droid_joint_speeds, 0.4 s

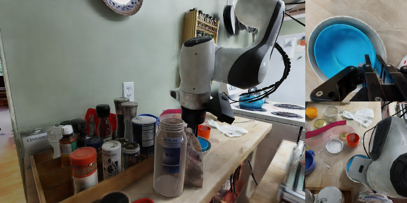R joints -4 18 56 -135 -41 132 52, 321 347 62, 12 -22 -97, -49 84 -25, 14. Camera 64 763 315, 73 -65 -20, -67 -75 2

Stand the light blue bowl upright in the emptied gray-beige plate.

[-0.07, -0.14, 0.09, -0.01, 0.17, -0.03, -0.13, 0.78]
